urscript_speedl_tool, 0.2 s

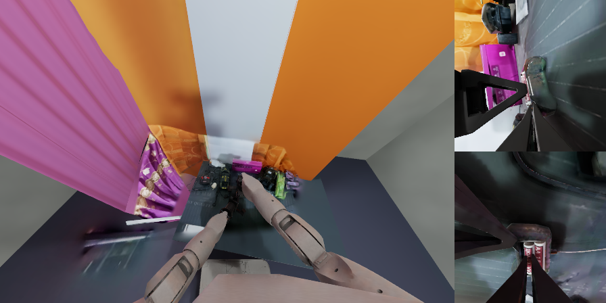R 107 952 410, 0 100 -1, -5 1 100, 5. L 77 959 381, 50 35 79, -18 94 -30, 2. Base. Camera 994, 0 75 66, 100 0 0

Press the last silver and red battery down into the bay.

speedl(in_tool([0.016, 0.038, -0.068, 0.05, -0.04, 0.05]), a=5) # right
rq_move(239) # right
speedl(in_tool([-0.001, 0.005, -0.002, -0.02, 0.00, -0.01]), a=5) # left
rq_move(247) # left
set_base([0.000, 0.000, 0.00])
